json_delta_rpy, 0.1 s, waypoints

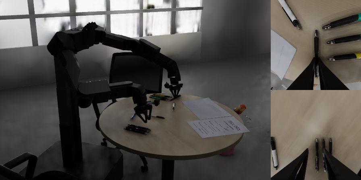R 526 -203 63, 33 -5 -94, -12 -99 1, 41. L 570 320 14, 17 -22 -96, -90 35 -24, 9. Camera 993 -1665 797, -32 88 -34, 94 34 0

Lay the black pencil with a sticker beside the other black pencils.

{"right": {"position": {"x": -2.1, "y": 8.2, "z": 4.2}, "rotation": {"roll": 0.2, "pitch": 0.0, "yaw": 0.0}, "grip": 0.48}, "left": {"position": {"x": 0.8, "y": 0.4, "z": 12.6}, "rotation": {"roll": 0.4, "pitch": 0.1, "yaw": -0.5}, "grip": 0.03}}
